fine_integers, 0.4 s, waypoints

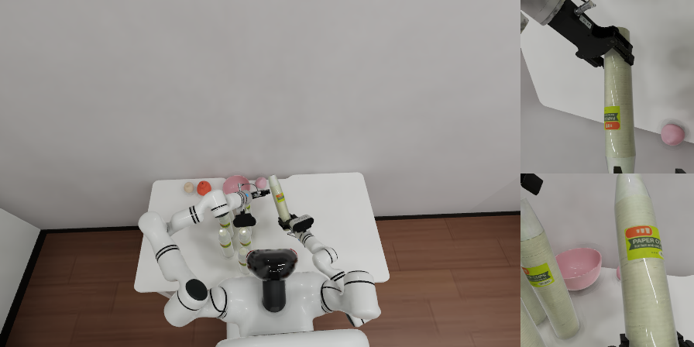R 402 -91 141, 74 37 -56, 39 -91 -9, 47. L 454 20 309, 51 -45 -73, 14 89 -44, 59. Camera -124 31 1406, 52 -1 -85, -5 -100 -2
40151,-9073,14123,-25165,-4529,-13069,4738,45381,2004,30916,73,25024,-6410,5892

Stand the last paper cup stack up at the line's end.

39553,-7551,15540,-25305,-4802,-13361,4074,45995,877,30441,-320,25100,-6437,6000
